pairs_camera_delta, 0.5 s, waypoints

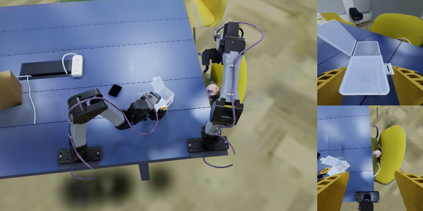R 261 -202 1161, -4 5 100, 100 -5 5, 93. L -2 -12 1322, 63 -41 66, 73 59 -34, 82. Camera 1196, 0 -52 -86

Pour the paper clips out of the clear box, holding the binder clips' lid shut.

R: position x=+0 y=+0 z=+0 | L: position x=+10 y=-4 z=-24 rotation rx=+5.1 ry=-13.1 rz=-6.7 grip=-40
